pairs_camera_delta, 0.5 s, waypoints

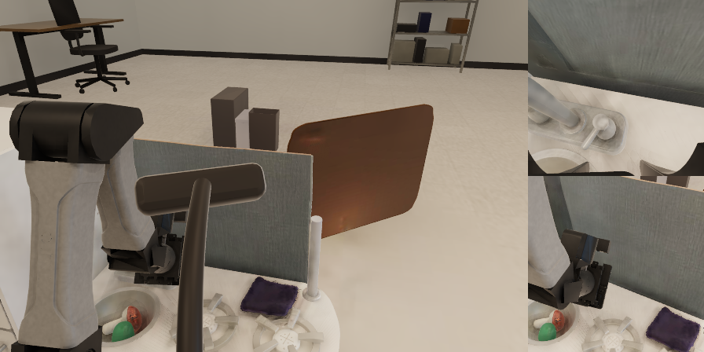R -212 230 817, -6 26 96, 100 6 5, 56. Camera 616, 0 -89 -45

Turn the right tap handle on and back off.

position x=-2 y=-12 z=+23 rotation rx=+2.2 ry=+0.3 rz=-0.4 grip=-1
